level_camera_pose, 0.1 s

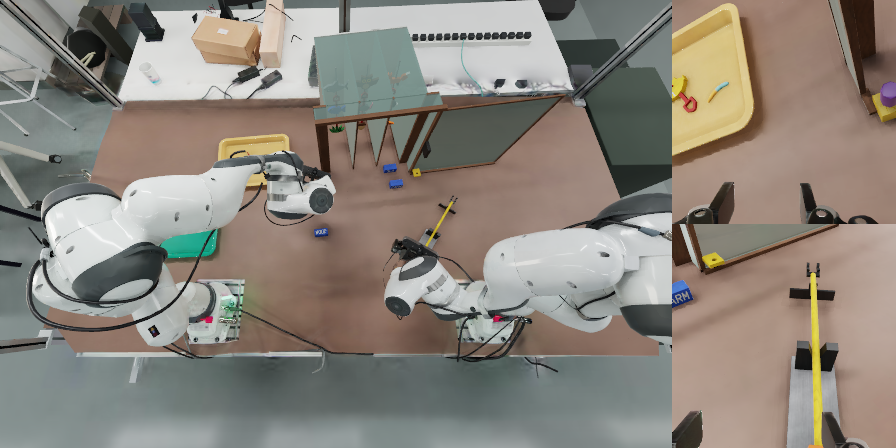R 281 941 228, 37 68 64, 87 -1 -50, 80. L -155 906 434, -31 83 47, 91 40 -11, 47. Camera 1051, -1 95 32, 100 2 0
R570735307537568564587499450080 L461727358469583547591540489047

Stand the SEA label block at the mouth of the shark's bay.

R564734315529568567591503458080 L468728362470577556592538497047
